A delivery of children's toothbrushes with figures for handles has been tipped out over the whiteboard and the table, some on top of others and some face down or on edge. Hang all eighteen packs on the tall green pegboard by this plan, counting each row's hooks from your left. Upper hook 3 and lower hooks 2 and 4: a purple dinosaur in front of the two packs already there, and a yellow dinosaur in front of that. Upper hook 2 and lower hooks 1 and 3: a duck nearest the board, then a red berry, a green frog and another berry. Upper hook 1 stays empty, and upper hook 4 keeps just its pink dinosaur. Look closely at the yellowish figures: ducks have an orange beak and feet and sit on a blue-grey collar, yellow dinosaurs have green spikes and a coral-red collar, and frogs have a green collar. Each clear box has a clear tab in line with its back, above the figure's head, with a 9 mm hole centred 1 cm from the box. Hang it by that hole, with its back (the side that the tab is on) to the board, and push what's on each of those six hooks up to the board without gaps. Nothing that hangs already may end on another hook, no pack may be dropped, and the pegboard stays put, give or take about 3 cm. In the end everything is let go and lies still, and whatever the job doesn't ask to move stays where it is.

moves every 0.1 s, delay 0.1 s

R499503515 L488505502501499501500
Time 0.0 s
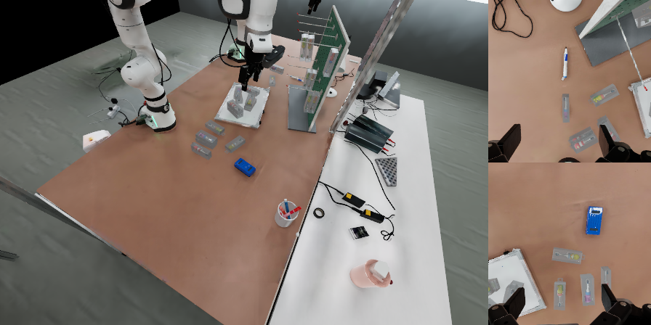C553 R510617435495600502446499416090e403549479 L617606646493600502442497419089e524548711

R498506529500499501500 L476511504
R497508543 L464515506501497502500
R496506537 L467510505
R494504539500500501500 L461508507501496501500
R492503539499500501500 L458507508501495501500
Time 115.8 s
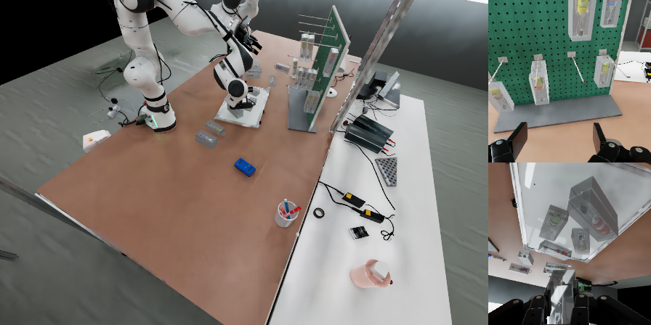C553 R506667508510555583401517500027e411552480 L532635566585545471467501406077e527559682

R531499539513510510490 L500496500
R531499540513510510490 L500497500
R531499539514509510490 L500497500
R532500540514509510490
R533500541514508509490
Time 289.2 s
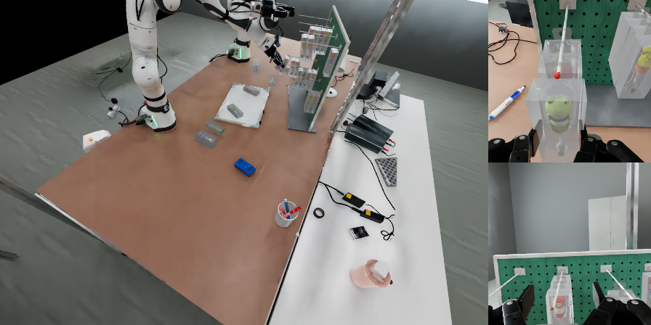C553 R572583566599500485485500401072e418556503 L582673604577563488485500401046e521551696

R478514487490499510500 L524500497499500493490
R472517481488499512500 L531504497498499489490
R469521478486499514500 L537504495497499485490
R475520481488499513500 L529504495497499487490
R473521479487499514500 L518504496498498492490
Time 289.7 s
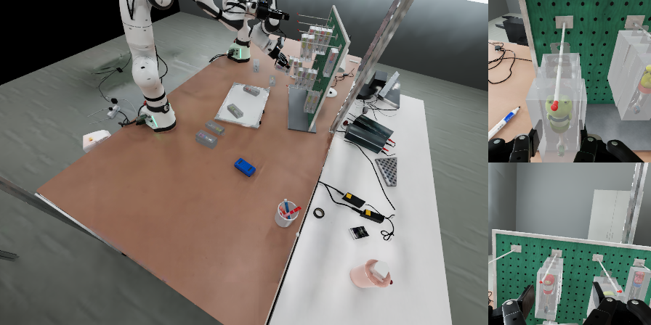C553 R565588562598510486488483402072e412553500 L593673602584552485482500402046e525553693

R472523477486498515500 L507501497499498496490
R477520481489498512500 L502496498499499497490
R474522478488497513500 L499496500499499498526
R472524476486496514500 L499496501499499498526
R476520480488497512500 L498496501499499498526
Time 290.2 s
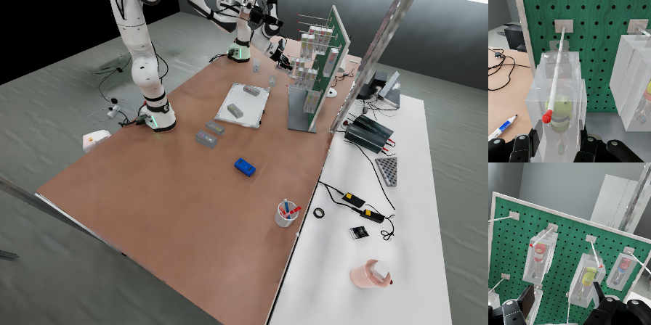C553 R556596555596523485494466406072e404550497 L597675601586548486483500401049e528555690

R474520478488496512500 L483497503499500499520
R472522477487495513500 L469499505500500499507
R476519480489496512500 L466499508
R474520477488495513500 L462500514497495505500
R472521475487494514500 L462501519494491511500
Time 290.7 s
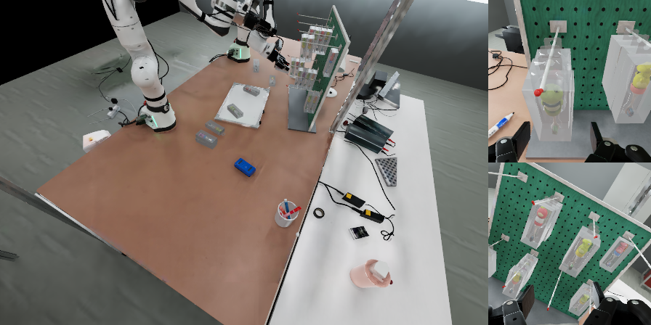C553 R547605547593535485505451413072e396548494 L590675599587547484482499402072e526555689

R476518479489494512500 L471498520493491512500
R474519477489494512500 L477495521492490514500
R472520476488493513500 L479495523491488515500
R476517480490493511500 L483495523493489514500
R474518478489492512500 L486496523493488514500
